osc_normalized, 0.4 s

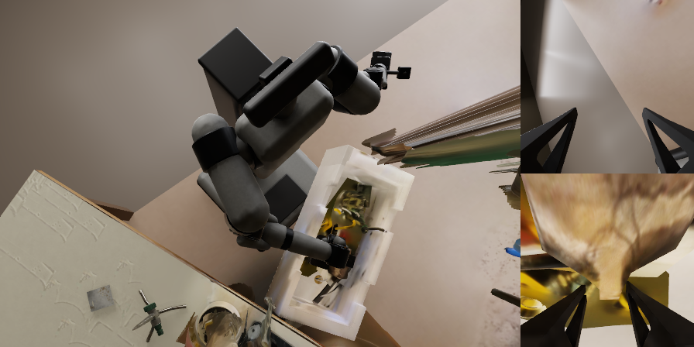R 356 -83 -201, -9 -4 -99, 48 -88 -1, 52. L 37 588 -209, -8 63 -77, 61 -58 -54, 89. Base. Camera 198 -209 1134, -13 12 -98, 68 73 0

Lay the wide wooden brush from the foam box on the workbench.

[0.013, 0.007, 0.007, 0.000, -0.008, 0.001, 1.00, 0.000, 0.000, 0.000, 0.000, 0.000, 0.000, -0.98, 0.000, 0.000, 0.000]
